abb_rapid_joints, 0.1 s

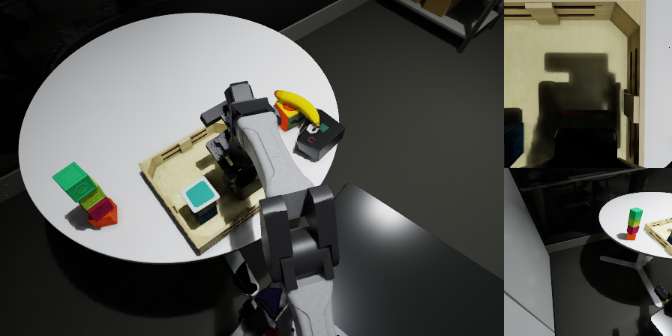R joints -34 144 129 -58 -8 -22, 434 -283 76, 32 -5 -95, -19 -98 -1, 71. Camera 160 12 767, 33 -39 -86, -75 -66 1
MoveAbsJ [-33.9,143.8,128.7,-57.8,-7.7,-21.7], vmax, fine, tool0;
g_MoveTo 70.7;

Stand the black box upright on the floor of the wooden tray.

MoveAbsJ [-33.8,142.9,128.8,-57.9,-7.6,-21.7], vmax, fine, tool0;
g_MoveTo 74.0;
